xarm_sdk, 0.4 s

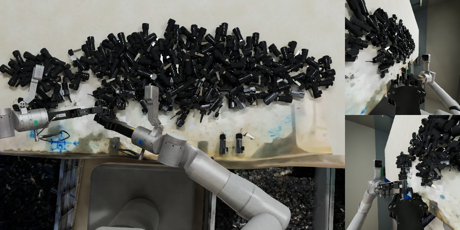R 382 70 113, 35 83 -43, -1 -46 -89, 29. L 407 96 123, 20 -89 -41, -2 -42 91, 42. Camera 299 -151 1292, 8 1 -100, 2 -100 -1
right.set_servo_cartesian([381.9, 70.3, 113.4, -115.7, -9.0, -18.8])
right.set_gripper_position(356)
left.set_servo_cartesian([406.7, 96.1, 123.3, 114.1, -5.7, 10.0])
left.set_gripper_position(509)

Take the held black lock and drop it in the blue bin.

right.set_gripper_position(0)
left.set_servo_cartesian([409.5, 86.2, 117.3, 114.4, -5.4, 10.1])
left.set_gripper_position(521)
